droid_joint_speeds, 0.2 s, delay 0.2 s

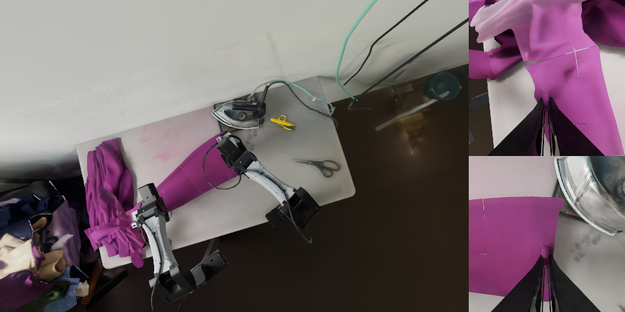R joints 11 92 61 -37 7 12, 354 -180 96, 38 -4 -93, -4 -100 3, 9. L joints -9 103 76 -64 -17 -83, 324 227 97, 2 29 -96, 96 -27 -6, 9. Camera 228 -102 1236, 9 -7 -99, -59 -80 0

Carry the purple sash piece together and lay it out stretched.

[-0.03, 0.49, 0.56, -0.03, -0.13, -0.29, 1.00, 0.03, 0.16, 0.19, -0.11, -0.04, -0.27, 1.00]
